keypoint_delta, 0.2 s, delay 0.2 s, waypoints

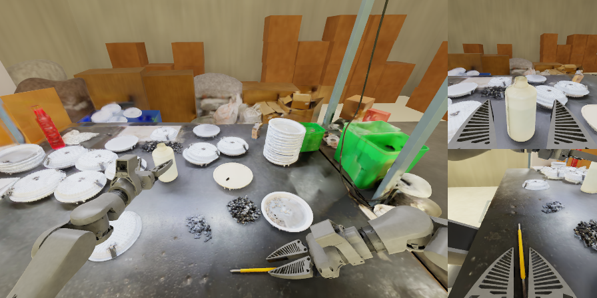R 137 556 256, -82 58 3, 5 1 100, 26. L -278 430 589, 8 20 98, 100 -1 -8, 119. Base. Camera 586, 0 54 84, 100 1 0

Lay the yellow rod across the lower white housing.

R494504499500500498500500506 L500498501504501500495502500 B499500500
